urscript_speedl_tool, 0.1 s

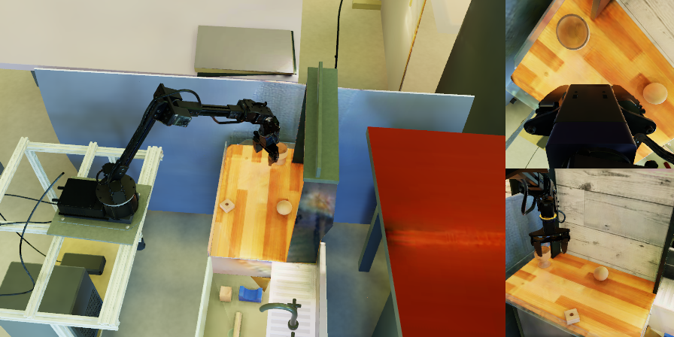R 38 1115 944, 3 100 3, 61 0 -79, 55. Camera 1310, 0 78 63, 100 0 0

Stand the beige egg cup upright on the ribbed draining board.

speedl(in_tool([0.057, -0.043, 0.058, 0.02, 0.00, 0.06]), a=5)
rq_move(1)
